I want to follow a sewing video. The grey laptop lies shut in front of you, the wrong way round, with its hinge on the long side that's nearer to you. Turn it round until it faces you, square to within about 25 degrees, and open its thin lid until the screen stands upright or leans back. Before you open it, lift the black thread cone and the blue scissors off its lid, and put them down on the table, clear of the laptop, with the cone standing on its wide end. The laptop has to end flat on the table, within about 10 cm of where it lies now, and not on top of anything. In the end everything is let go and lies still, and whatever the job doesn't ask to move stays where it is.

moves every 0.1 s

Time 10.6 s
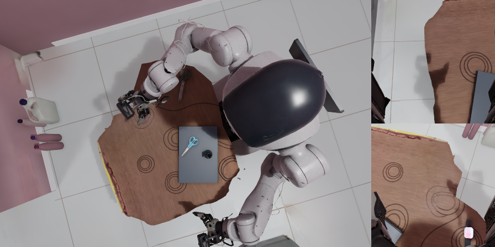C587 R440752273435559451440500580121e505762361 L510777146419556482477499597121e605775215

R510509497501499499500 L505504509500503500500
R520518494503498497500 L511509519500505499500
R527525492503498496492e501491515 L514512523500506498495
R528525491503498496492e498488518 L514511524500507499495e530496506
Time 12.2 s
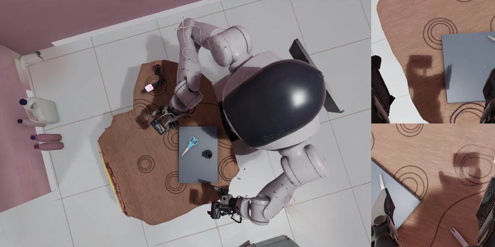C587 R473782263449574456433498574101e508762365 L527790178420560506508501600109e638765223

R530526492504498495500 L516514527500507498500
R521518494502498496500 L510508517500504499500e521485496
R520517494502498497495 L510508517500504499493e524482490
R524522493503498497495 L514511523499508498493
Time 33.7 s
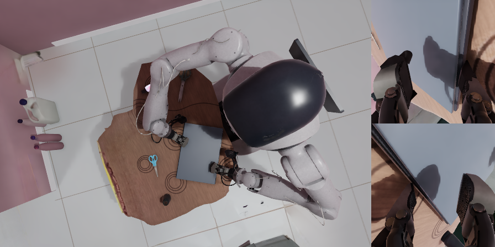C587 R500843242560572466563431465051e480746322 L540843207433572517570569483052e642746183

R506499502500502500500 L497498495500503500500
R509498504500504499500 L493498492500506500500
R510499504500506499500 L490498489499507500500
R512499505499506499500 L487498486499507501500
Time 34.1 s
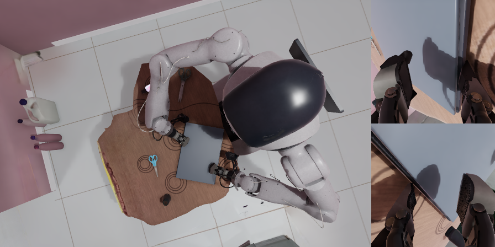C587 R500843243557573461561431460051e479745327 L539844205436573524570568477052e639745180

R514499505499505498500 L485497487499508502500e486499487
R516499505500505498500 L484496487499508502500e485498487
R516499504500506498500 L484495488499508502500
R516498504499506498500 L483494490499508503500
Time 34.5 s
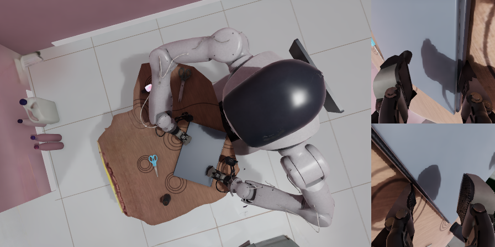C587 R504843245553573456557431454052e479745333 L536844201440574530566568468052e634745176

R515498503499506498500 L483494492500508502500
R515497502499506498500 L483495493500507502500
R515497501499506498500 L482495493500507503500
R515497500499506498500 L482495495501508502500e482501491
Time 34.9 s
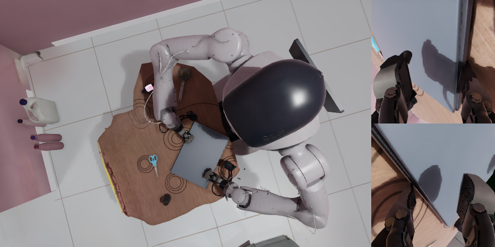C587 R506843246548573451552431449052e480746338 L532844198444574537562568461053e629746174

R515497500499506498500 L482495495501508502500e481500490
R518496500499506498500 L481493494500508503500
R517496499499506498500 L482494496500508502500
R514496498499506499500 L483495498501508502500
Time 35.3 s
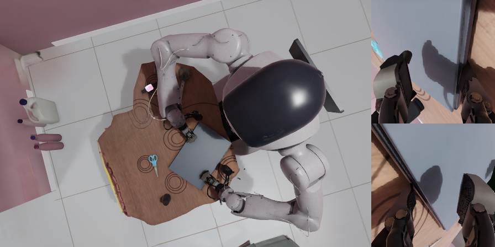C587 R510843247543573447547432444052e481747342 L528844196448574544557568453053e622747171

R514496497499506499500 L482495499501508502500
R516495496499507498500 L481495498500506502500e481500493
R516495496499507498500 L481494499500504503500e482498493
R515495495499507498500 L483494500500504503500
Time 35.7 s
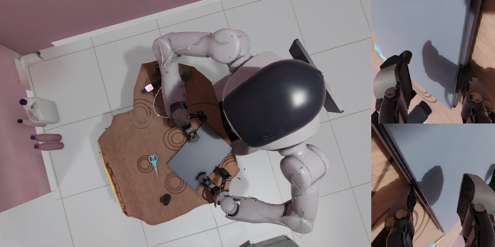C587 R514844247538573443540432439052e483748345 L523844193451574546553567448053e616747169

R514495494499507498500 L484495500500504502500
R513495493499507498500 L483495501500504502500
R515494493499507498500 L482495501500504503500
R515494493500507498500 L482494503501504503500e482498495
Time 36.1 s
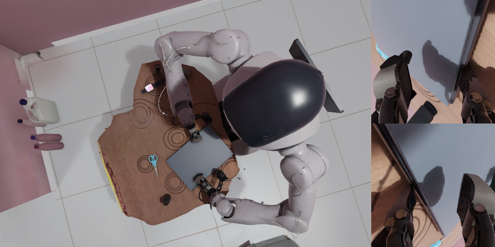C587 R518844247532574441532433433052e485750347 L519844192453574548550567445053e612748169

R514494493499507498500 L483495504501504502500e481497494
R514493491498507498500 L483495504500504502500
R514493491499507498500 L482494505501504502500
R512494490499508498500 L484495505501504502500
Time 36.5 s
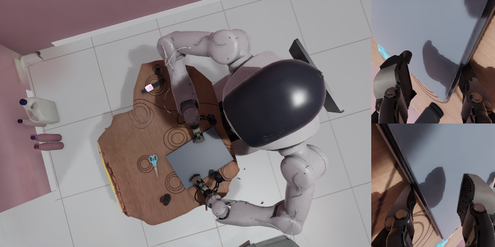C587 R521844246526575439524434429052e487753348 L514843191455575549547567442053e606748168

R513493488498508498500 L484495505501504502500
R514493488498507498500 L484495506501504502500e482497497
R514492488499507498500 L483495508501504502500e481496496
R514492487499507498500 L484495508500505502500
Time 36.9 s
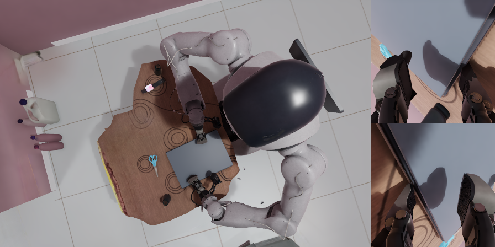C587 R525844244520576438514435425052e490756348 L510843190456575550543566439053e600747167

R513492486498507498500 L484495509501505502500
R510492485498508499500 L486496509501505502500
R509492485498508499500 L486496509501504502500
R510491484497507499500 L486496510501504502500e483497499
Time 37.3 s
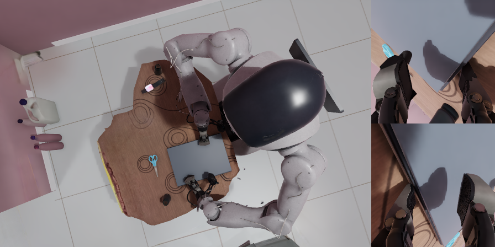C587 R528844242513576437505436424052e494760347 L506843190458575551540566436053e595747168

R511491484497507499500 L486497512501505502500e481496499
R510491484498508498500 L486497512501505502500
R509491483498508498500 L487496513501505501500
R508491483497508499500 L488496513501505501500
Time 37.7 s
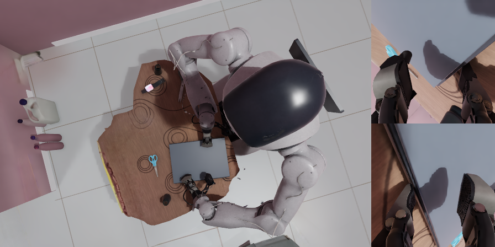C587 R533844239508577436496436423053e498764346 L501843191459575552535566433053e589746168

R506491482497508499500 L488497513501505502500
R504492482498509499500 L489498513501505501500
R503492482498509499500 L489498513501505501500e482496502
R503491483497507499500 L491498514502504501500e484495501
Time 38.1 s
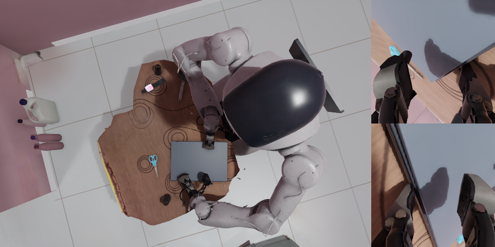C587 R536844236503577437487437423053e503768344 L497842192460575553531566431053e584746169

R502491485497506500500 L494498514501504501500
R499493490497504501500 L495501509501503500500
R500494494497502500500 L495502506
R498494499 L496501503
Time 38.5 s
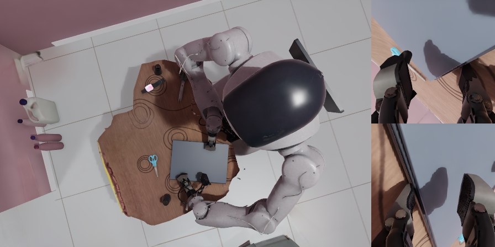C587 R537844235500577436483437424053e505769343 L496843193462575554529566431053e581746170

R498494501 L498500500
R499496502 L498499498
R499497504 L497499496
R500498506 L497499494
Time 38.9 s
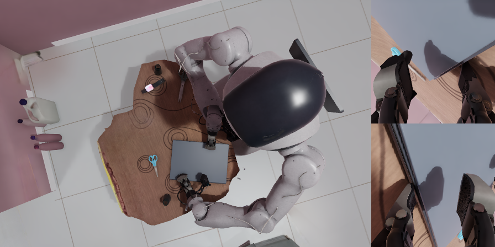C587 R537842236500575434483435426051e505769345 L495843192462574555529566431052e579746170

R500500507 L497499493e493495499
R500502506 L498499496e495495499
R500501503 L499500497
hold
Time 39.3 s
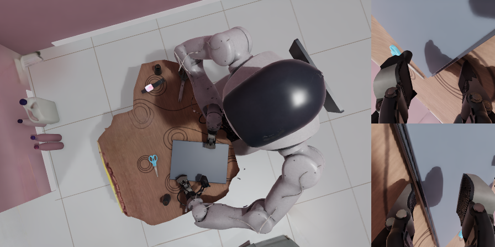C587 R537842237500575434483435426051e504768346 L495843191462574555529566431052e579744169

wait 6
R498487500499494501500 L500485500501494500500
R497473500498488502500 L501470500502489500500
R481475497497486503500 L516473502502487501500
R469485496498486503500 L530484503502486500500
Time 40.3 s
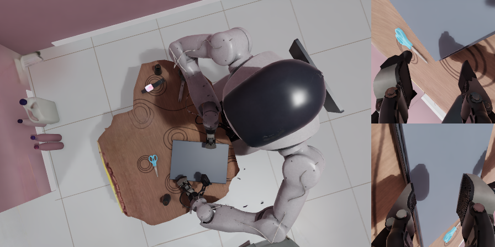C587 R535835238511574434497434425051e498763347 L497834190453573549540567438052e590740163

R470493497499491504500 L530494504502490499500
R470496496498492504500 L529497504502491499500
R471498497498489502500 L533499504502489500500
R463498497499490503500 L538501504502489499500
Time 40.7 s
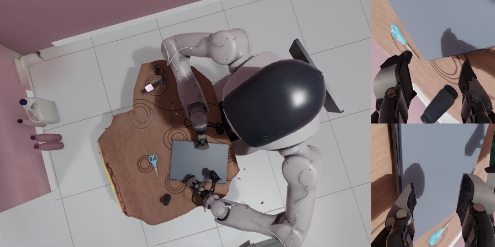C587 R524833237518573434510432427051e490756347 L510833191446572543549569447052e605736160

R462498497499490503500 L538501505502489498500
R463498496498489503500 L537500504502488499500
R462499496498490503500 L537501504502489499500
R462499496499490503500 L538501505502489499500
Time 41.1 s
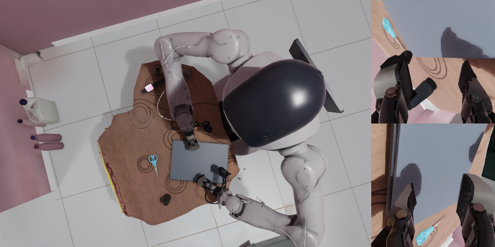C587 R511833236527572436523431432051e484749345 L523832191439572534558570457052e617731160

R462499496499489503500 L539501505502488499500
R464498494498489503500 L539502505502489498500
R465499495498489503500 L539502505502489498500
R465499495498489503500 L539501505502488499500
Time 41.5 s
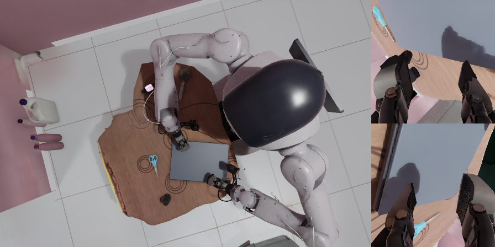C587 R498833235535571440536430438051e480745340 L537832192434571525564570470052e625725160

R465498495499489503500 L539501505502489498500
R467500495499490503500 L539502505502489498500
R468501494498490503500 L538502504502488499500
R472503495499491502500 L538503505502489498500
